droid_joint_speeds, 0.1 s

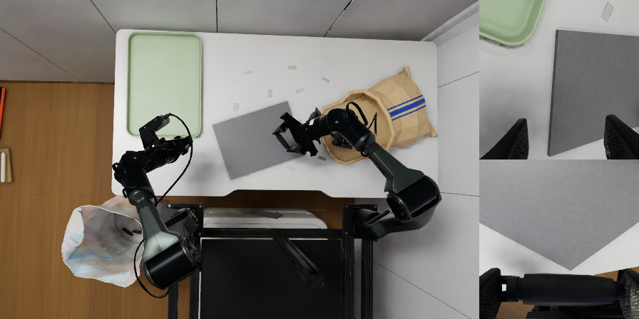R joints 31 110 -72 39 56 51, 263 -8 139, -16 53 -83, -68 -67 -30, 71. L joints 33 74 -39 -39 62 24, 236 306 180, 32 -44 -83, 38 -75 55, 43. Camera 160 190 1116, 4 -6 -100, 2 -100 6

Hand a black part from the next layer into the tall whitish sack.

[0.09, 0.12, -0.09, 0.41, -0.06, 0.08, 0.70, -0.55, -0.15, 0.12, -0.27, -0.16, -0.07, 0.56]
